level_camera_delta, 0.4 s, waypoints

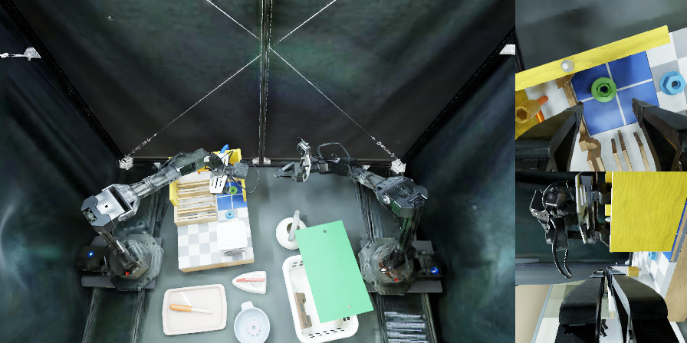R 74 1025 496, -99 -1 -15, -2 100 2, 0. L -102 1089 482, 34 94 -4, -12 0 -99, 49. Camera 1244, 0 90 44, 100 0 0

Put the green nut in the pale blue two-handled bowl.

R500500500500500500500 L508552503500500500499
